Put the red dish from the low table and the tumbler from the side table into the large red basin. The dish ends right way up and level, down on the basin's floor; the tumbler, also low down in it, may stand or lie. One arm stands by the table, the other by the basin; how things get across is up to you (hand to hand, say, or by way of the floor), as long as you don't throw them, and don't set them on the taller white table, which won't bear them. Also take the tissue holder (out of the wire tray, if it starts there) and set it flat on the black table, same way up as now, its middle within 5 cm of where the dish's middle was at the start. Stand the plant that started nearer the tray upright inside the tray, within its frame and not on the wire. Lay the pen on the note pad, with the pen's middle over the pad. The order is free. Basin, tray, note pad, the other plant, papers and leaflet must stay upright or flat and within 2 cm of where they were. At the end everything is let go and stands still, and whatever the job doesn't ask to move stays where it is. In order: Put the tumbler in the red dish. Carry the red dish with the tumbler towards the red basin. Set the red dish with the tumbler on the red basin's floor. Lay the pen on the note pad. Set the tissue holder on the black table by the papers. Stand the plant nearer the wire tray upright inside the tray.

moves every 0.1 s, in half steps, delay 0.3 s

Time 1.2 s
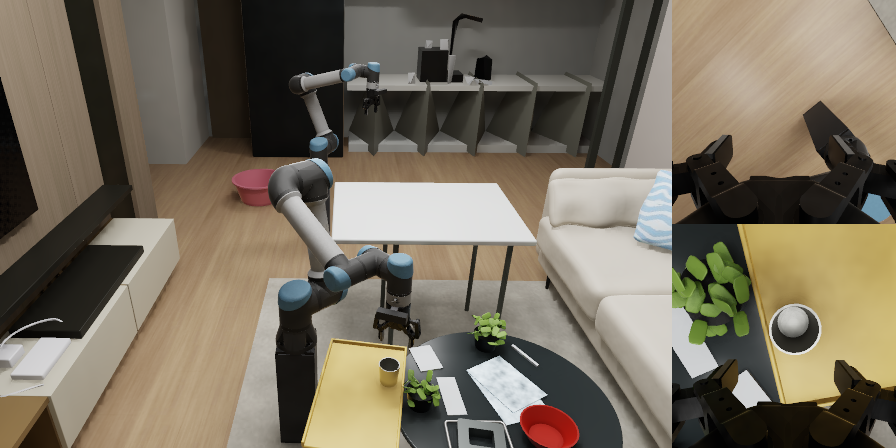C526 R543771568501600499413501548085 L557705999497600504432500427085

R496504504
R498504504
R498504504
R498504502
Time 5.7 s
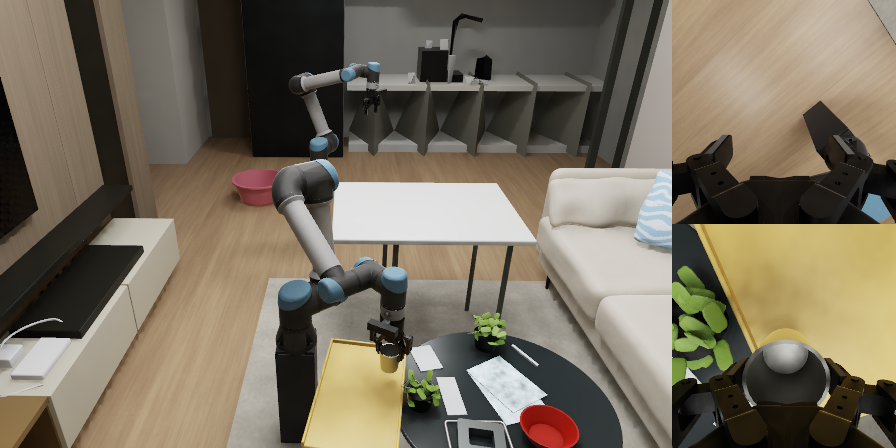C526 R541774567500600500415500552063 L557705999497600504432500427085

hold
R504496496
R512492486
R528484472
R544474458500498500490
R560468446500496500490
R574464434
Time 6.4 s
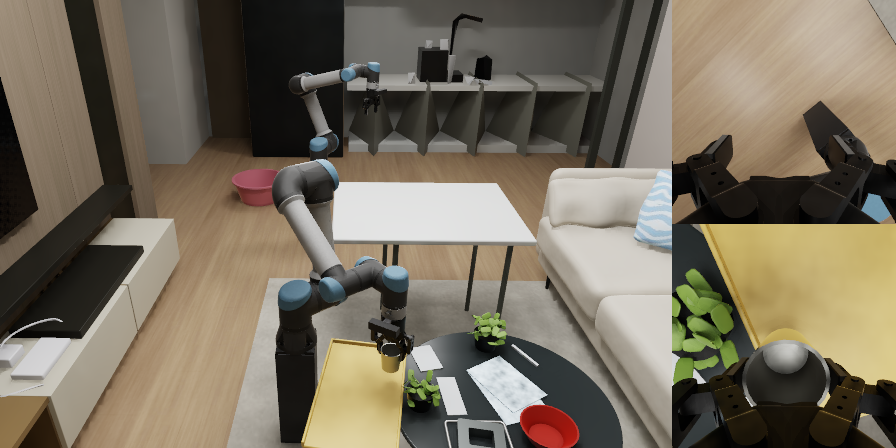C526 R543773564500600500415500552063 L557705999497600504432500427085

R588464426500496500490
R600464420502494500490
R610466416502494500490
R622470411502494502490
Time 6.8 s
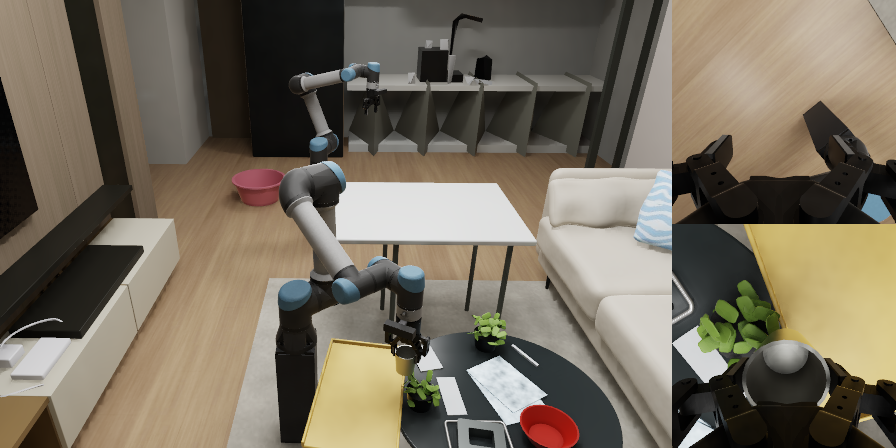C526 R556766553500600499414501551063 L557705999497600504432500427085

R630476413
R636484417500494502490
R638492421500494500490
R640502427500492500490
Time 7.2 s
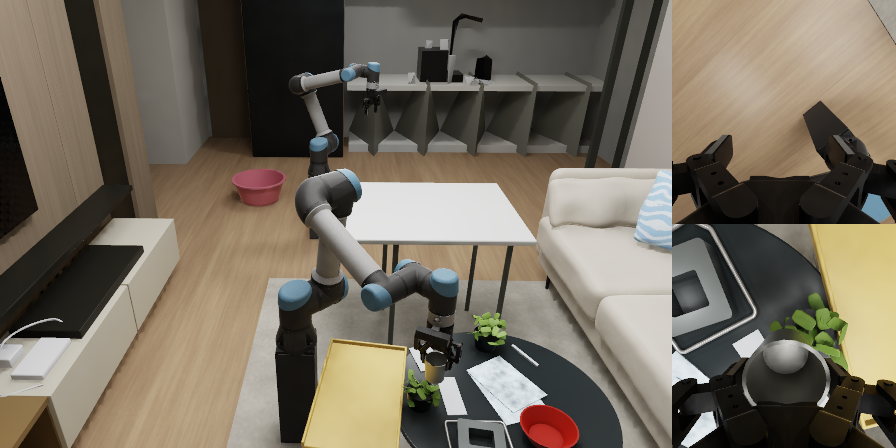C526 R577759536500600500412500547063 L557705999497600504432500427085

R642512433502494500490
R640522443502494500490
R634528453502494502490
R626536465
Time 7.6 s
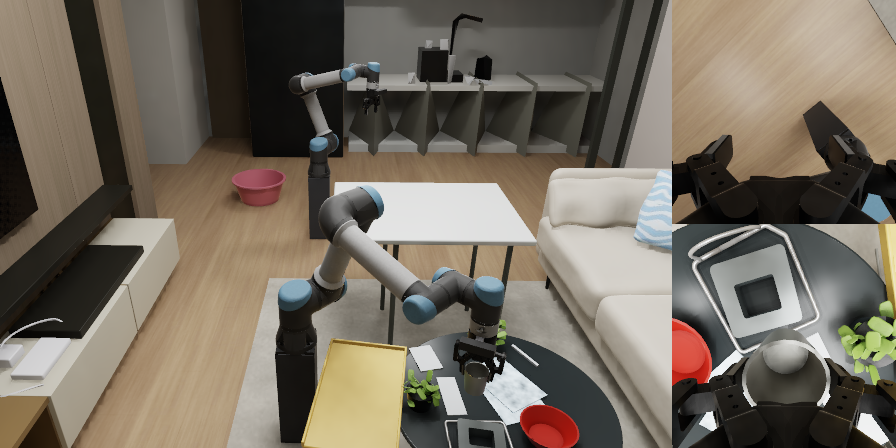C526 R603757522500600499410501544063 L557705999497600504432500427085

R618542474500494502490
R608546482
R598548488500494500490
R586548496
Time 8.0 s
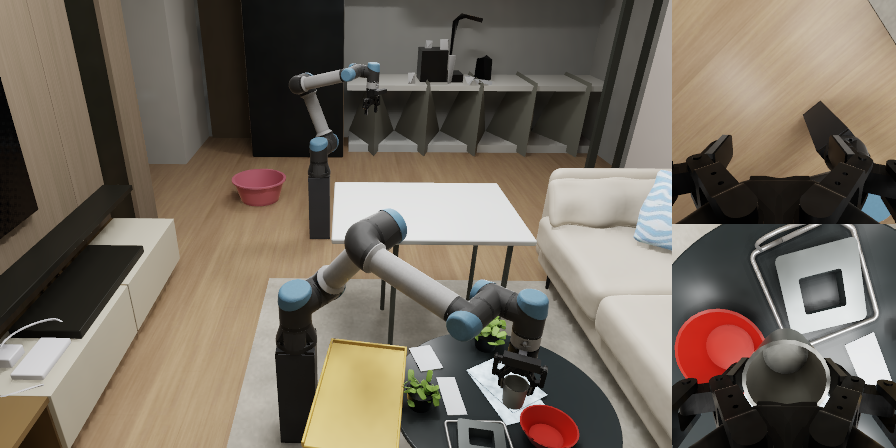C526 R627762514500600500409500541063 L557705999497600504432500427085

R572548500502496500490
R560544504
R546538506502496502490
R534530506
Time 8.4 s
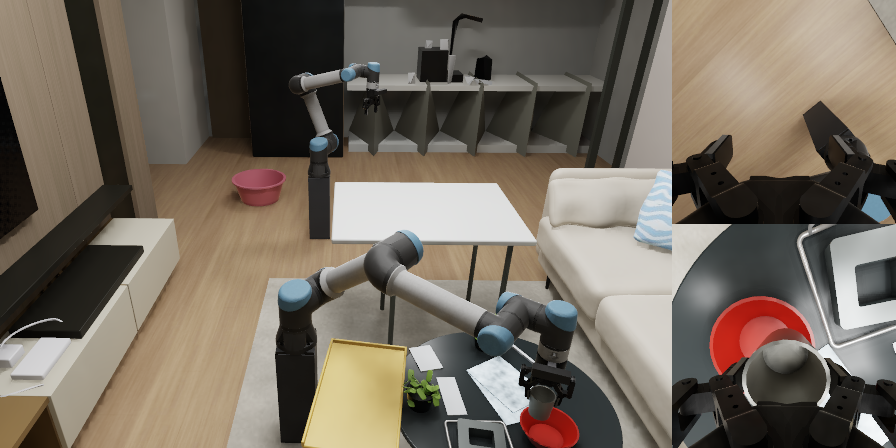C526 R643769512500600499408501538063 L557705999497600504432500427085

R520522506
R510516504
R502512504
R500510502
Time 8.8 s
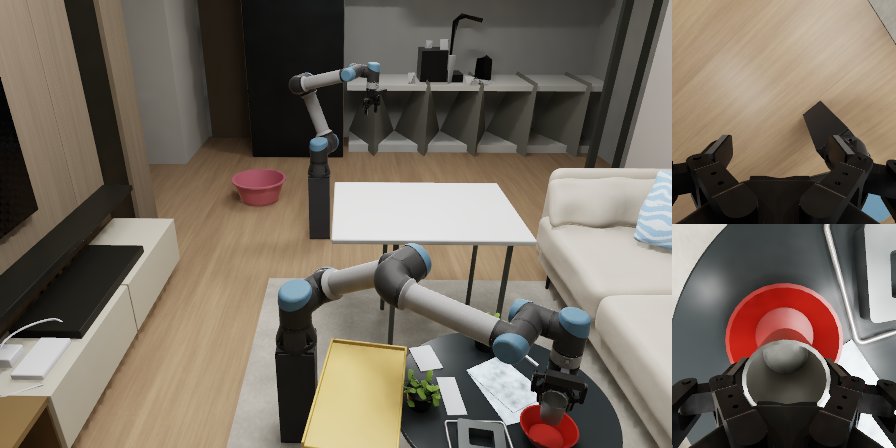C526 R650773513500600500407500537063 L557705999497600504432500427085

R500508502
R502506500
R500508502
R500506502
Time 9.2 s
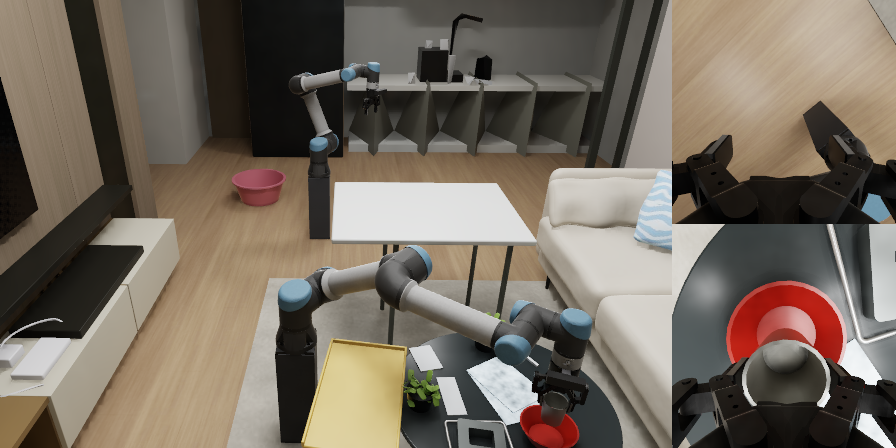C526 R650774513500600500407500537063 L557705999497600504432500427085

hold
hold
hold
hold
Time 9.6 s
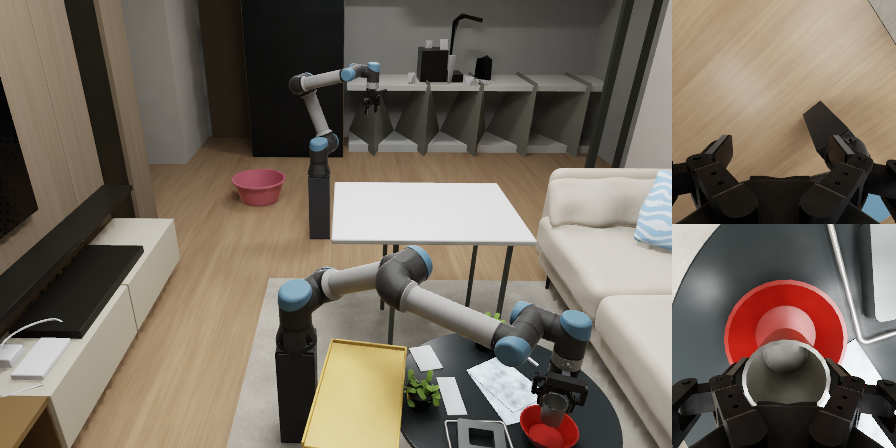C526 R650774513500600500407500537063 L557705999497600504432500427085

R500512498
R498524498
R498534498
R496536498
R498524496
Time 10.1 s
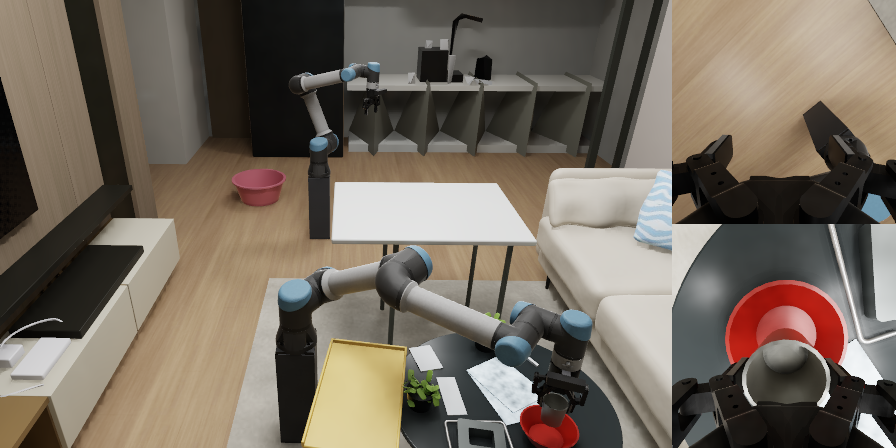C526 R651776513500600500407500537063 L557705999497600504432500427085

R498526496
R498528496
R498536498
R498538498
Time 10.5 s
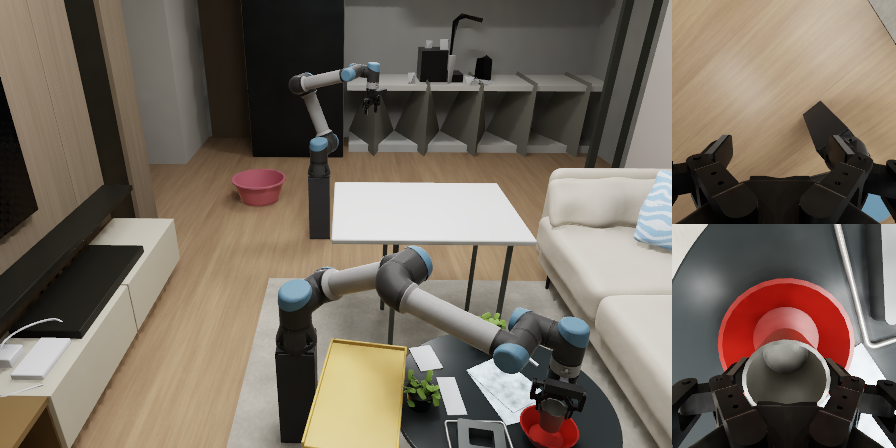C526 R650781513500600500407500537063 L557705999497600504432500427085

R498538498
R498536498
R498526498
R498520498
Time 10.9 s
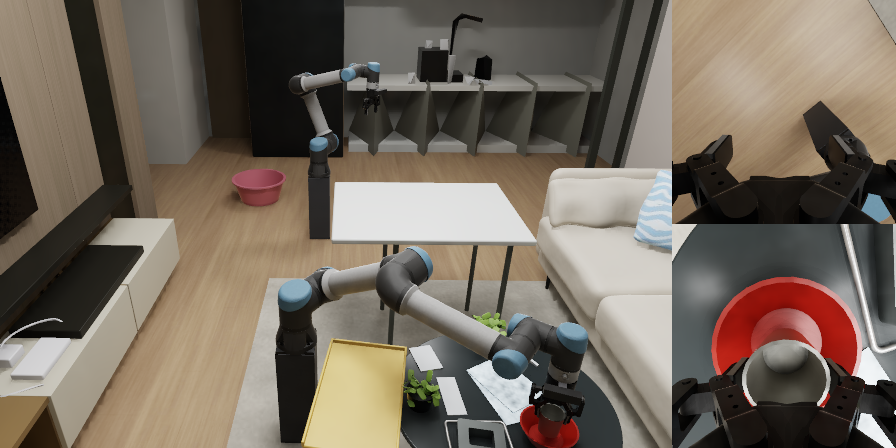C526 R650787513500600500407500537063 L557705999497600504432500427085

R498512498
R498510498
R498508498500500500522
R498508498500500500522
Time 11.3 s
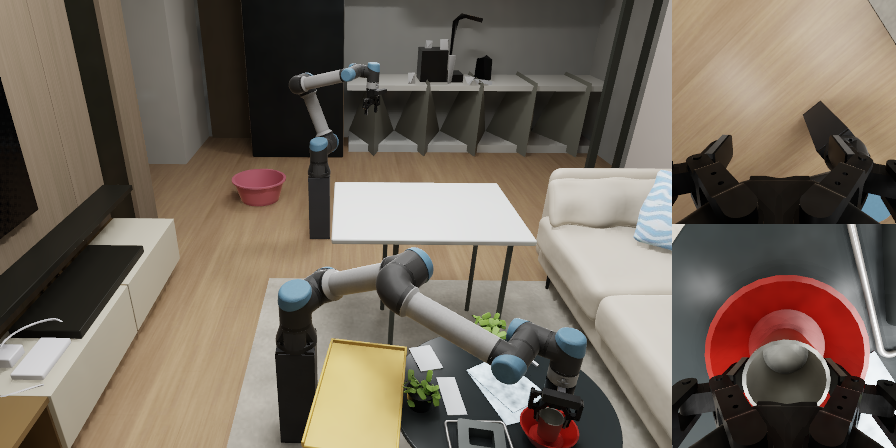C526 R650789513500600500407500537063 L557705999497600504432500427085

R498506498500500500522
R498500498500500500515
R498488498
R500476500
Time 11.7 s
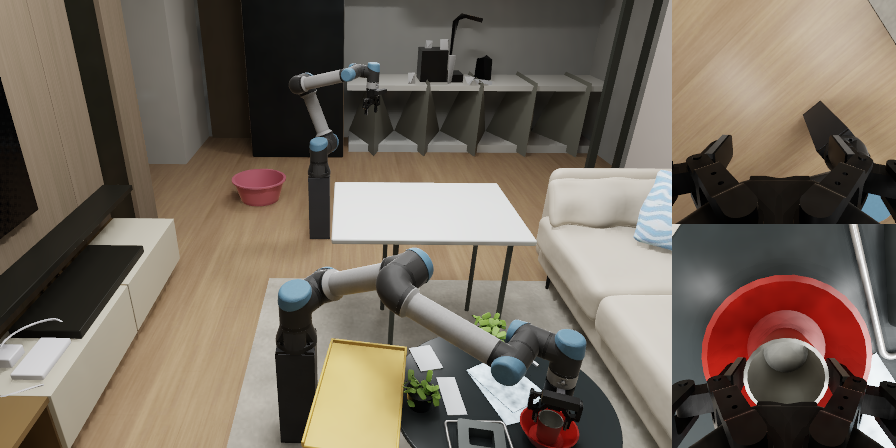C526 R650790513500600500407500537083 L557705999497600504432500427085

R500466500
R500460500
R502456500
R502456498
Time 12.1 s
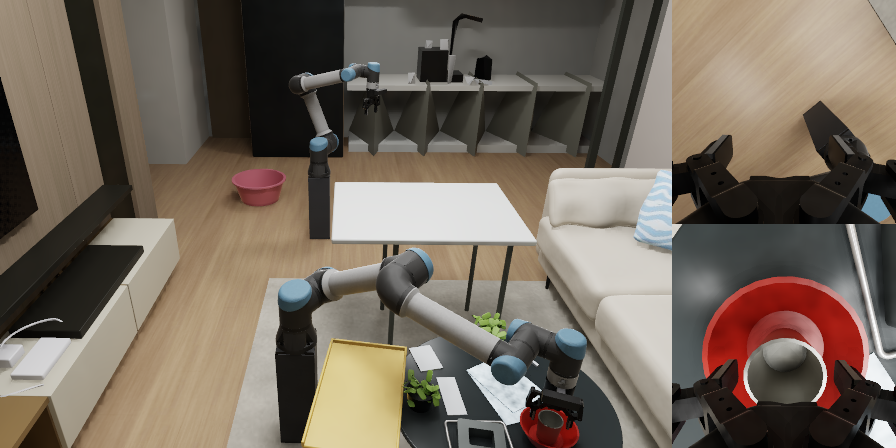C526 R650789513499600500407499537085 L557705999497600504432500427085

R502454498498500498460
R502454500500500498460
R502450500500500498460
R502450500498500498460
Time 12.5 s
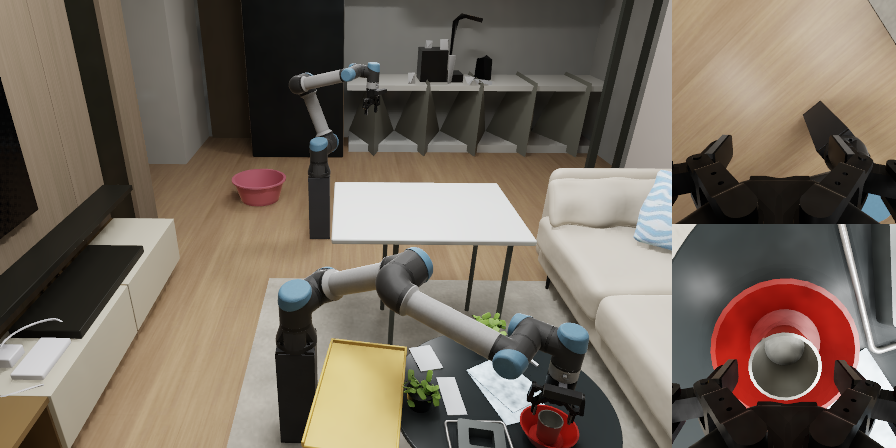C526 R650784513499600501407499537083 L557705999497600504432500427085

R500454498498500500475
R500456498498500498484
R502468500
R500484500
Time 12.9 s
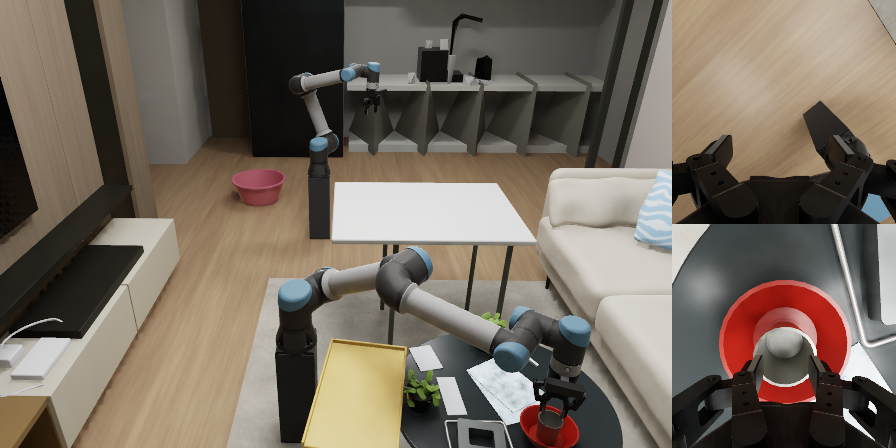C526 R650777513499600500407499537028 L557705999497600504432500427085

R500488500
R500488500
R500488500
R502486500
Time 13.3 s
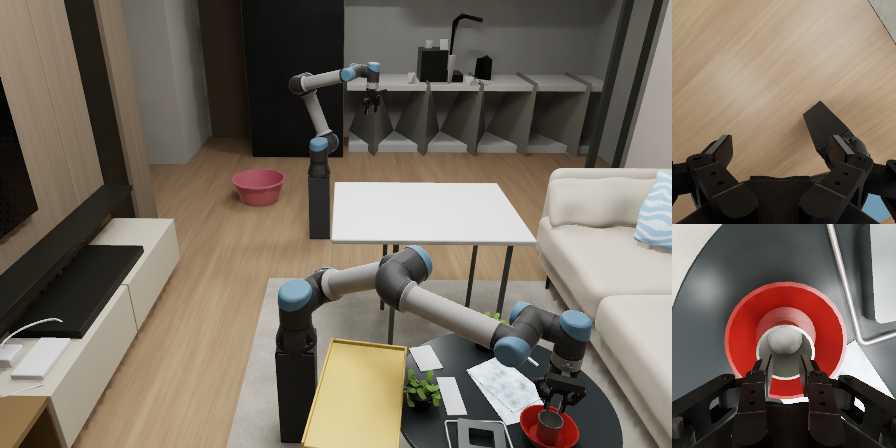C526 R650775513500600501407500537026 L557705999497600504432500427085

R500492500
R500494500
hold
hold
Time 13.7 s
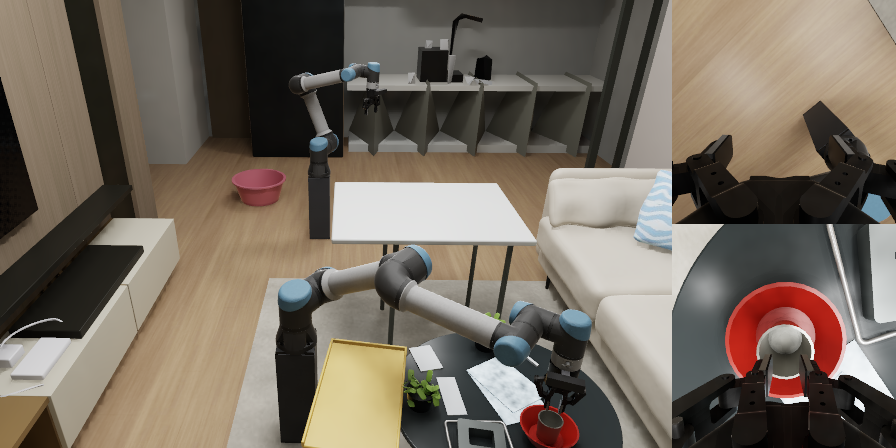C526 R650774513500600500407500537026 L557705999497600504432500427085

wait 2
R502500498498502498500
R502504496496502494500
R500508494494504488500
R494512496492506484500
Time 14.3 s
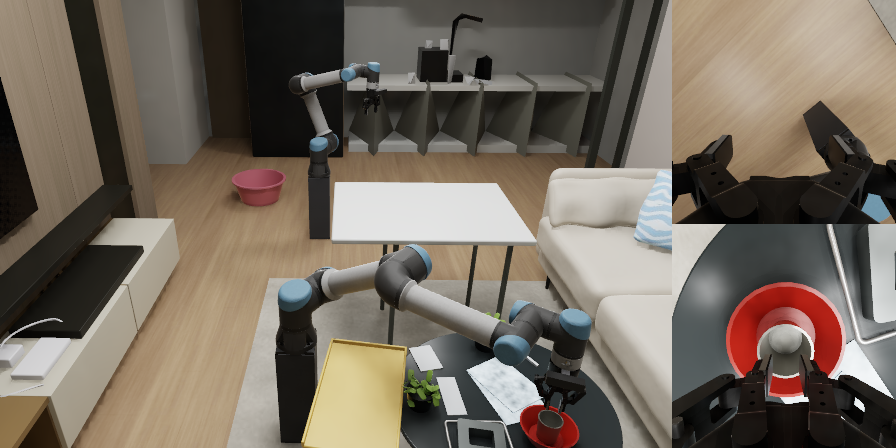C526 R650774513501600500407501537026 L557705999497600504432500427085

R490512498492508482500
R482512502490508480500
R476512506490508478500
R466512512488508476500
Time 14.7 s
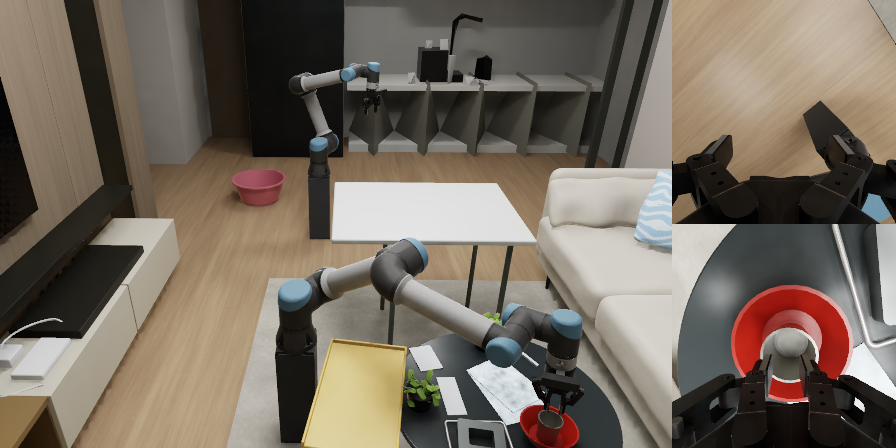C526 R650775512509599495409511540026 L557705999497600504432500427085

R460510518490508476500
R452508526490506476500
R448504532490506476500
R444504538490506478500
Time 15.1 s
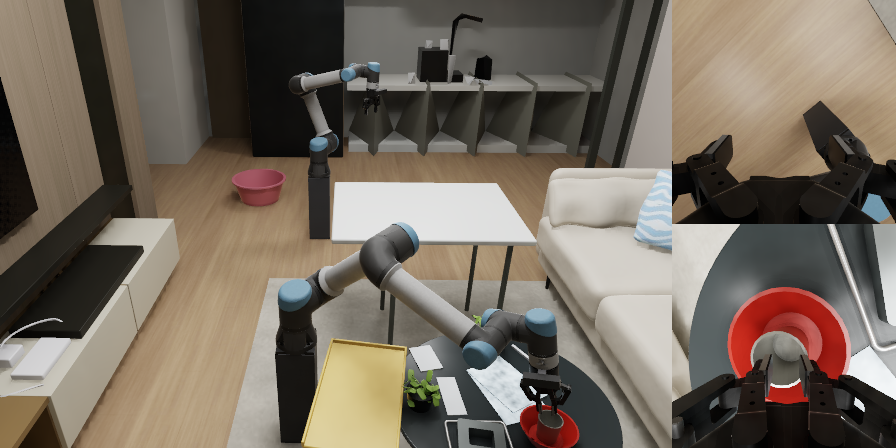C526 R643778515525596486414528543026 L557705999497600504432500427085

R444502538490506480500
R446500538492506482500
R452500532494504484500
R462500526496502488500
